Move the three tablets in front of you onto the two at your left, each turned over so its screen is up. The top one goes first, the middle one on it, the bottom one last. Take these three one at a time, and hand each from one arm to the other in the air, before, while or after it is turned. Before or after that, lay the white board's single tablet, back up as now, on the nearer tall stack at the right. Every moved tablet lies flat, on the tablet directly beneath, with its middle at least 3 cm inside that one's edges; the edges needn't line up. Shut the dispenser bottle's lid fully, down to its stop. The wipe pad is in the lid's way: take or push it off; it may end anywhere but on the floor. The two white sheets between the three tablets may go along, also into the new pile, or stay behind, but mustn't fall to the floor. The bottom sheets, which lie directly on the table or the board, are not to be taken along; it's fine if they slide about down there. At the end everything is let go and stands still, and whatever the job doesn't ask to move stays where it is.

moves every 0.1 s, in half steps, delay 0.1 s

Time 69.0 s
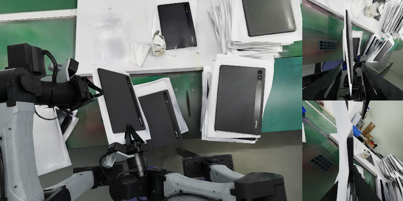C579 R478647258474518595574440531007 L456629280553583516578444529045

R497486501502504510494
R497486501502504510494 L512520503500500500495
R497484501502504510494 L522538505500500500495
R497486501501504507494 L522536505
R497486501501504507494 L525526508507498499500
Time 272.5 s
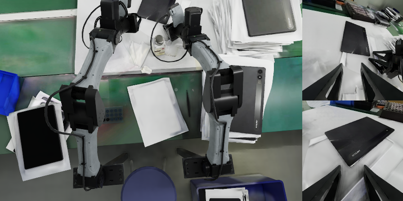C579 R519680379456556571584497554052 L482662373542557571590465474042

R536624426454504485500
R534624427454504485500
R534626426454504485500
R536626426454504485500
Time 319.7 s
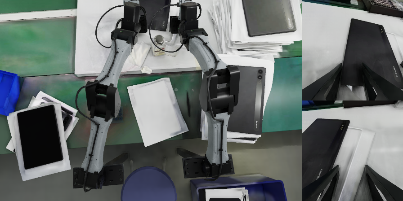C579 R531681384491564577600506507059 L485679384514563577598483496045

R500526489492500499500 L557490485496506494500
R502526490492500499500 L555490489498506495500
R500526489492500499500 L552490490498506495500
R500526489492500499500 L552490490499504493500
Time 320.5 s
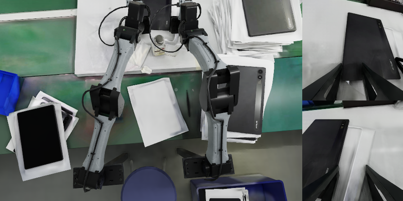C579 R531681384491564577600506506059 L488679380514568572598481498045

R500526489492500499500 L547492496504506495500
R502526490492500499500 L548490499504506495500
R502526490492500499500 L548490499505506493500
R502526490492500499500 L548490499505506493500
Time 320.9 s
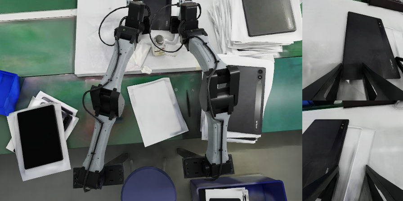C579 R531681384491564577600506506059 L488679380514569571598481499045

R502526490492500499500 L548490499505508493500
R500526489492500499500 L548490499505508493500
R500526489492500499500 L548490499505508493500
R502524490492500499500 L548490499505508493500
R500524489492500499500 L548490499505508493500
R500524489492498499500 L548490499505508493500
R500524489492498499500 L546490500504508495500
R502524490492500499500 L544490499504508495500
R500524491491498500500 L541490500504508495500
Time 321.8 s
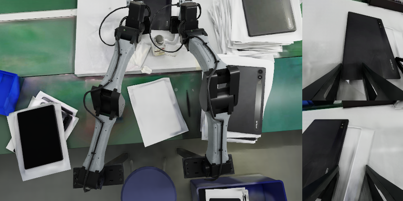C579 R531681384492564577600505506059 L488679380514569572598481499046

R500524491491498500500 L541490500504508495500
R498524490491498500500 L541490500505508493500
R498524490491498500500 L539490500505508493500
R498524490491498500500 L539490501505508493500
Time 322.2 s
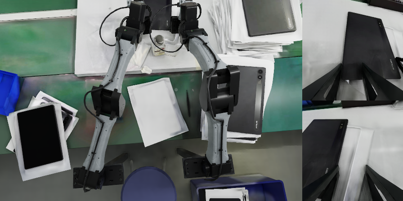C579 R532681384493564577600505505059 L489679380513568572598482499046

R496524489491498500500 L539490501505508493500
R501520494491496500500 L519488502501508483500
R501520492493496501500 L519488497505508483500
R504514495493496501500 L504486495505508474500
R506512496493496501500 L492486492505508469500
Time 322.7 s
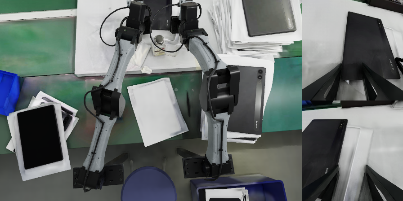C579 R532681384493564577600505505059 L489679380515568572598480499046

R504512495491496500500 L490482489503508473500
R509506500493496501500 L484486502507508483500
R514500504493496501500 L478490506509506495500
R513498506495496502500 L476492505508504501500
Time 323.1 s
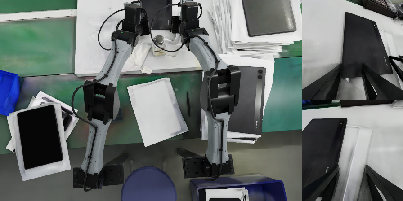C579 R533681384493565576600505505059 L490679379524564573595470495046

R507498505497496501500 L470496504508504506500
R505498509 L463498504510504511500
R502498510 L460498502509502510500
R504498511 L455500504510502513500
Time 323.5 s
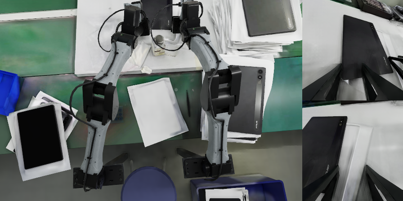C579 R533681383492567574600506505059 L490679380526560575595471491046

R502498510 L449502506509500515500
R504498511 L447502506507498514500
R502498510 L446502503503496512500
R504498511 L450502500500494511500
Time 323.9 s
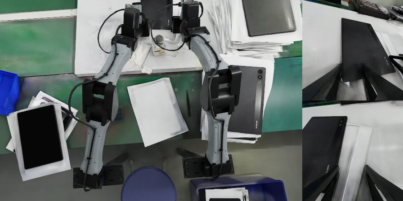C579 R533681383492567574600506505059 L490679381527557578596474486046

R502498510 L451502498496494509500
R502498510 L451502496497492507500
R502498510 L449502497497492507500
R504498511 L449502497497492507500
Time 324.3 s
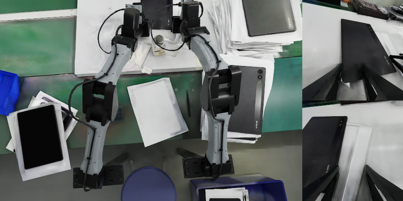C579 R533681383492567574600506505059 L490679381527556578596475484046

R504498511 L449502497494492508500
R502498510 L449502497494492508500
R502498510 L449502497494492508500
R502498510 L449502497494492508500
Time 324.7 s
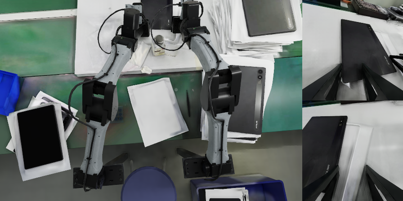C579 R533681383492567574600506505059 L490679381527556579596475484046

R502498510 L450502496494492508500
R502498510 L451502496495492507500
R502498510 L454502495495492507500
R503498508 L454502495495492507500
R502498505 L454502495495492507500
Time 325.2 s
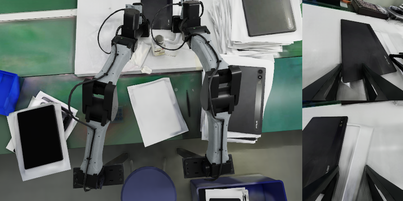C579 R533681384491567574600506506059 L490679381527555579596476484046

R503498503 L453502497493492506500
R503498503 L455502498493492506500
R503498503 L455502498493492506500
R503498503 L455502498493492506500
R503498503 L455502498493492506500
R503500503 L455502498493492506500
R503498503 L455502498493492506500
R503498503 L455502498493490506500
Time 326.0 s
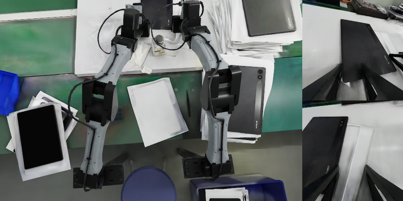C579 R533681384491567574600506507059 L490679381528556578596476483046

R503500503 L458502497495490507500
R503498503 L464502498496492505500
R503498503 L472502499498492506500
R503498503 L476502500498494504500
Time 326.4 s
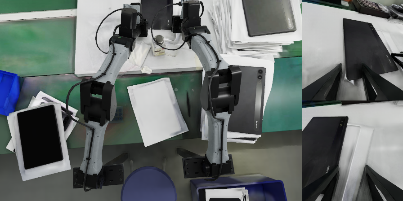C579 R533681384491567574600506507059 L488679380527557577596476484046

R503500503 L477502499498494504500
R505500504 L480502506501492503500
R505502504 L483504514501492503500
R507504503 L485504520504490502500
R507504503 L488504528506490501500
R510506502 L492506534512488498500
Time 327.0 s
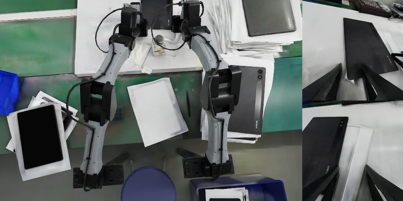C579 R533681384490566574600506507059 L488679381526558577596477485046

R510508502 L495504537512488497500
R504506500 L505506528511490496500
R498508499 L515506520511494496500
R499506497 L512508512508494497500
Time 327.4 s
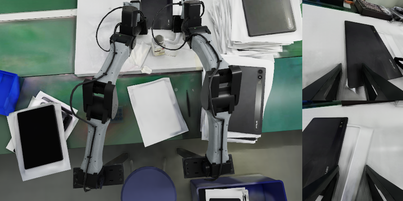C579 R533681385490566574600506507059 L487679383525556579596476487046

R494508498 L515508511508496497500
R493508497 L522508510508496497500
R491508496 L526510509508498497500
R494508498 L527510507508498497500
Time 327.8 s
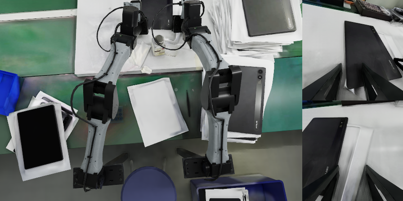C579 R533681385490566574600506507059 L488679383525556579596476487046

R496506498 L527510507508498497500
R497506497 L527512507508498497500
R496508498 L523512508508498497500
R496506498 L520512509508500497500
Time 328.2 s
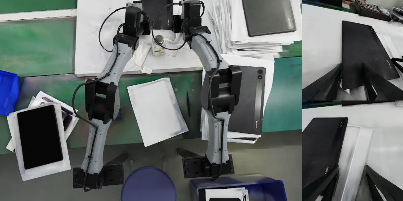C579 R533681385490566574600506507059 L490679383524555580596476487046

R496508498 L520510509508500497500
R496506498 L522510510508500497500
R496508498 L520510509508500497500
R497506497 L520510509508500497500
R497508497 L520510509508500497500
R497508497 L523510508508500497500
R497508497 L520510509508500497500
R497508497 L519512506506500496500
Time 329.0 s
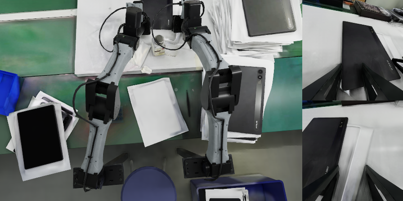C579 R533681385490566575600506507059 L490679384524555580596476488046

R496508498 L520510504506502496500
R496506498 L518510503
R497506497 L518512503
R497506497 L518512503
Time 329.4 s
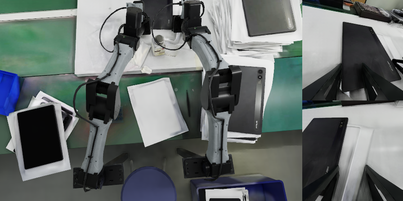C579 R533681385490566575600506507059 L491679384524554581596476488046

R497508497 L518510503
R495508496 L519510502
R495506496 L519512502
R495506496 L519512502
R497506497 L519512502
R497508497 L519512502
R497508497 L519510502
R497506497 L517510501
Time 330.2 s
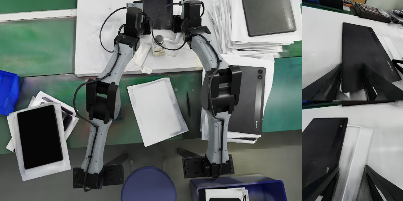C579 R533681385490566575600506507059 L491679384524553582596476488046

R495508496 L516510498
R495506496 L517512496
R495506496 L515512496
R495506496 L515510496
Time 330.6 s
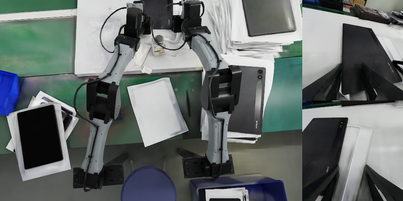C579 R534681385491566575600506507059 L491679385523552582596476488046

R495508496 L515512496
R495508496 L515512496
R495506496 L515510496
R495506496 L515510496
R491508496 L523510492496506498500
R487510494 L533510490496508498500
R483514495 L540508489496510500500
R479514493 L548508486496512500500
R476516494 L553506484496516500505
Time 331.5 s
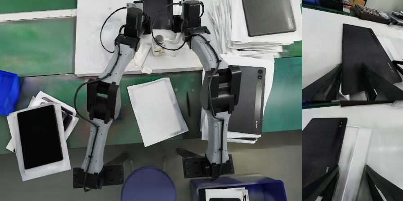C579 R534681385492565575600505506059 L491679385523552582596476488046

R473518493 L561506481494518499505
R473518493 L562502479491520490509
R471518492495496502500 L562498479489520480507
R471518492495496502500 L562492479486520472510
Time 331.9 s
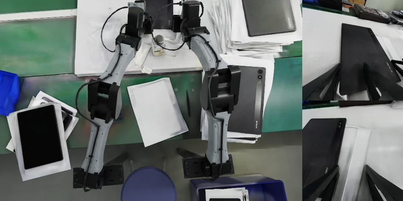C579 R534681385494565576600505504059 L493679385524552582596475487057

R471518492495494502500 L562488479483520464507
R471518492495494502500 L562486477483522460510
R469518491495494502500 L562484477482522457507
R469518491495494502500 L560476476484522456511
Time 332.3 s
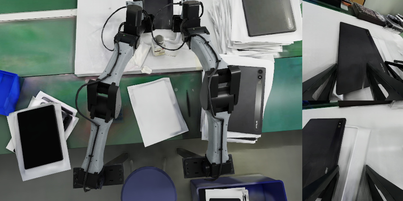C579 R534681385494565576600504504059 L494677385531552579592463488071

R469518491495494502500 L560472476487524455508
R469518491495494502500 L560468476489524456512
R469518491495494502500 L559466475489524460508
R469518491495494502500 L557466474492522464500
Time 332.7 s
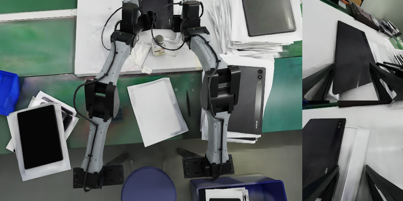C579 R535681385495565576600504503059 L495675385541549577585448488086

R469516491495494502500 L555464474493522466508
R471516492495492502500 L558460473495522467508
R469516491495492502500 L556458472494522469505
R470518489494492504500 L554460471492522473500
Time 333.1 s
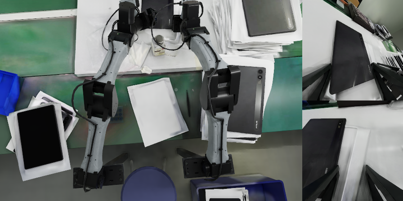C579 R535681385495565576600504503059 L495673385546546576579440488094

R470516489494492504500 L555464469494522478500
R470516489494492504500 L555464469495520482500
R470516489494492504500 L557466470496520485500
R470516489495492502500 L557466470497520486500
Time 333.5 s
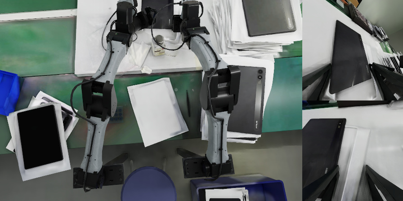C579 R535681385495565576600504503059 L495673386548544575576436489095

R470518489494492504500 L557468470497520486500
R470516489494492504500 L557466470497520488500
R470516489494492504500 L557468470497522488500
R470518489494492504500 L557468470497522488500
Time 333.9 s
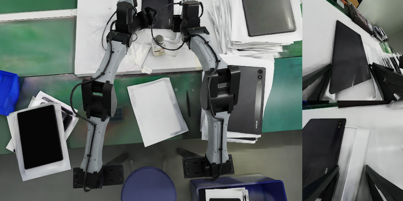C579 R535681385495565576600504503059 L495673386549544576576436489095

R470516489495492502500 L557454474501522483500
R470516489495492502500 L557440479505522478500
R470516489495492502500 L555428484508522475492
R470516489494492504500 L556416487512522472492
R470516489494492504500 L554412486513524471488
R470516489494492504500 L554410486514526467492
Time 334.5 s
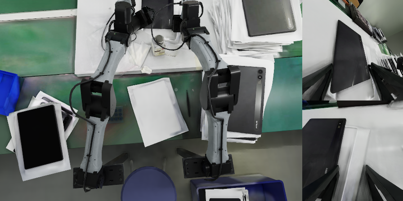C579 R535681385495565576600504503059 L493673386550543575573432491086

R470516489494492504500 L553408484515528465488
R469516491494492504500 L553406484515528465492
R469516491494492504500 L555404483517530466489
R470516489495492502500 L558402482516530468493
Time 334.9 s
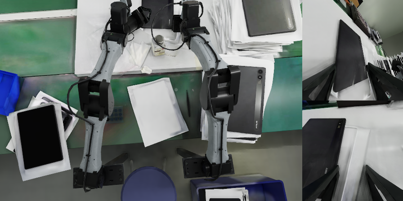C579 R535681386496565576600504502059 L491672386554541574566425493072

R470516489495492502500 L561404481518530469490
R470516489495492502500 L559408480517530470493
R476518490495492502500 L529426489512518477493
R485518489495494502500 L498440499508510482500
